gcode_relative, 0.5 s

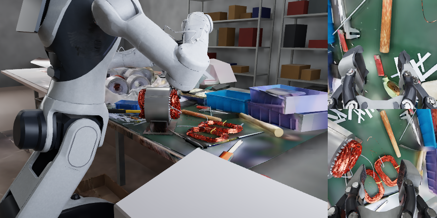R 422 -150 260, 40 51 -76, 92 -27 30, 60. L 541 42 114, 34 -37 -86, -94 -19 -29, 57. Camera -448 -1048 396, 60 76 -24, 79 -62 0

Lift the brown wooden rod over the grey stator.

T1 G91 G1 X3.6 Y14.5 Z4.1 A-1.4 B-0.1 C2.4 S58.2
T2 G91 G1 X4.3 Y-14.3 Z-8.0 A1.7 B0.3 C-2.6 S56.0
